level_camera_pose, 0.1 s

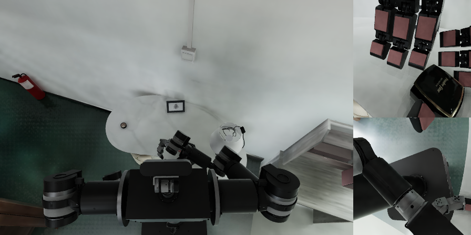R -91 1400 444, -77 63 11, 63 78 -5, 117, tips -35 85 168, 68 209 226, 64 237 201, 68 255 167. L 38 1528 501, 31 94 12, -26 20 -94, 56, tips -26 -98 156, -4 -169 177, -31 -176 144, -31 -193 115. Camera 1552, -1 88 48, 100 1 0
R477850361423563511563578495117t500500500i500500500m500500500r500500500 L510882375531594512474520406056t500500500i500500500m500500500r500500500

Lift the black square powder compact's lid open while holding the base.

R475851362423563511563578495117t500500499 Li499500500
